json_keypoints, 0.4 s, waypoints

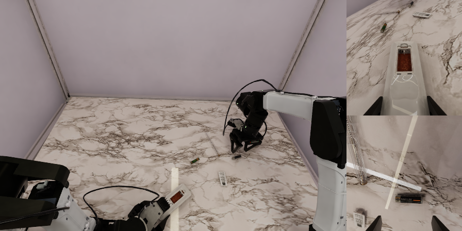R 364 -273 51, -8 13 -99, 29 -95 -15, 59. L 132 28 20, 68 -62 -39, -73 -65 -23, 51. Camera -148 15 663, 76 -2 -65, 0 -100 4
{"right": {"points": [373.9, -288.7, 169.7, 352.7, -235.8, 56.9, 375.8, -310.8, 45.3]}, "left": {"points": [50.9, 102.9, 66.6, 106.4, 5.2, 11.5, 158.1, 51.0, 28.0]}}

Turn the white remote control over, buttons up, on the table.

{"right": {"points": [351.9, -285.9, 203.1, 317.4, -191.9, 122.7, 337.0, -268.7, 76.6]}, "left": {"points": [83.7, 114.5, 88.4, 139.1, 10.0, 56.8, 175.6, 34.3, 77.5]}}
